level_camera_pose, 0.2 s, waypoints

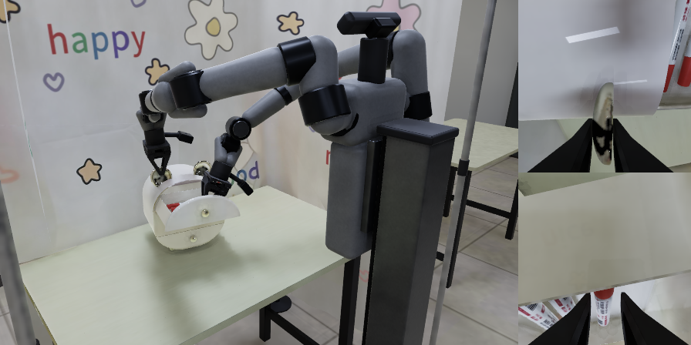R -151 511 1117, -38 89 -26, 30 -14 -94, 24. L -296 437 1212, 7 100 4, 38 1 -92, 16. Camera 694, 0 34 94, 100 0 0
R462628529462589474530486406024 L426609553507600504538501408016

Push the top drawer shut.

L426610553508600504538500408004
